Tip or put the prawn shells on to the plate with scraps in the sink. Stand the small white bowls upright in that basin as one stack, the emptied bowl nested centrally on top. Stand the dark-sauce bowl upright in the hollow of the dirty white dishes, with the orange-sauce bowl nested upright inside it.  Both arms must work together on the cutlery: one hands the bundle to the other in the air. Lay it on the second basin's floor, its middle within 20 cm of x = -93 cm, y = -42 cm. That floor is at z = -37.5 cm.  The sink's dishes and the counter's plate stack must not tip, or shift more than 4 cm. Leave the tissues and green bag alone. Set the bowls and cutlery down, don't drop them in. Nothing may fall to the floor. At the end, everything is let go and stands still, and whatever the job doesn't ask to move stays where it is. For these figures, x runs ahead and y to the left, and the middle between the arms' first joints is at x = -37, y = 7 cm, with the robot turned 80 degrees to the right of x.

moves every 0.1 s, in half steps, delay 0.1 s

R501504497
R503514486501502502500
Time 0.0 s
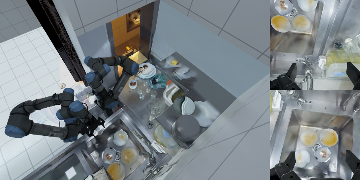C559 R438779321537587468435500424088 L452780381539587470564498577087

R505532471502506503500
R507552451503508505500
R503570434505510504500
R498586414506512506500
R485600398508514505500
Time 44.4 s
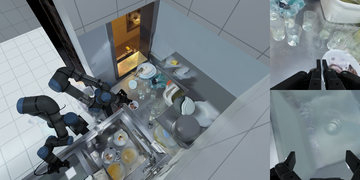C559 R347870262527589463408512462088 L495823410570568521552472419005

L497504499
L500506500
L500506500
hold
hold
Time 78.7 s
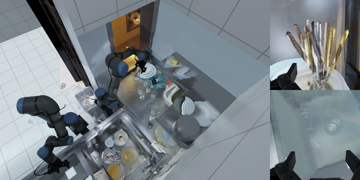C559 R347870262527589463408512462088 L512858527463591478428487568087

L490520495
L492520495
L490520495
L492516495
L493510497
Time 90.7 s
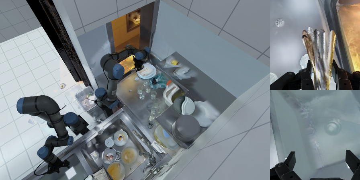C559 R347870262527589463408512462088 L505843522461591485452494587036

L500468496
L501466497
L502478499
L502490499
hold
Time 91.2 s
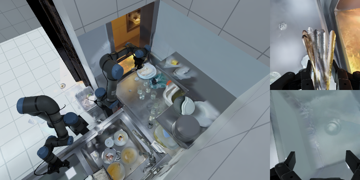C559 R347870262527589463408512462088 L505837522461591485452494587036

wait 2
L489496476498502504490
L463482419490506514490
L423464348482514528490
L388446301476522541490
L369440297478524544490
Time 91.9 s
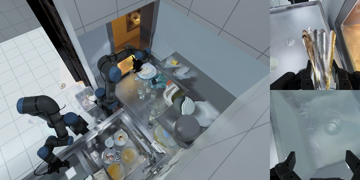C559 R347870262527589463408512462088 L494832500447583480459496591036

L375442328481522541490
L408460388487516527490
L456480450494508513490
L488496489
hold
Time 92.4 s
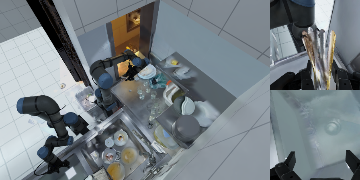C559 R347870262527589463408512462088 L476824476430569480470497595036

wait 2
L502500485494502502490
L506502439484504505490
L511502372468506513490
L509494308456508523490
L496478259447508536490
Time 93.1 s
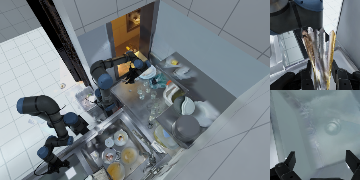C559 R347870262527589463408512462088 L477824457425560472472510596036

L477454228444506547490
L457432215449504558490
L440410218458502569490
L429400230473500574490
L426400251486498575490
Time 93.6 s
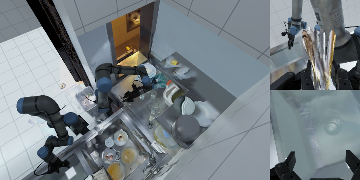C559 R347870262527589463408512462088 L468808395408508460464530588036

L426412275500498571490
L431428305510500565490
L438448338517500553490
L451466377517502539490
L469482425512500523490
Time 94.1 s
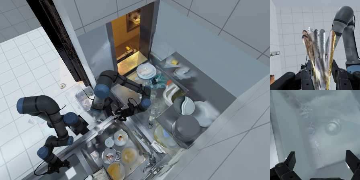C559 R347870262527589463408512462088 L453792353415468458455505589036

L486492466506500510490
L497498492
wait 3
R515494498498496497500
R558474494493484493500
R621444497486466485500
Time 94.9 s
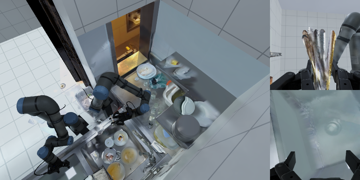C559 R350868262530588462410513459088 L451791349416466457454500589036

R685412508480448480500
R732386533476432473500
R762366571472420468500
R674406558482444478500
R675398590482440476500
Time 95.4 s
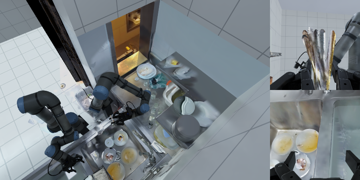C559 R398845271563572472444517419088 L451791349416466457454500589036

R683380633481430470500
R662392622483438473500
R635392646485438472500
R621384677485432469500
R606396660486438471500
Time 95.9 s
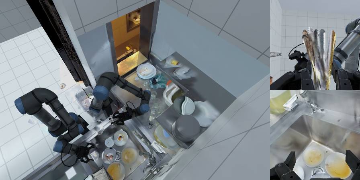C559 R431821301584554501492513401088 L451791349416466457454500589036

R571404657490442473500
R549408663490444473500
R548386706489430467500
R519416661493446474500
R504450599497466483500
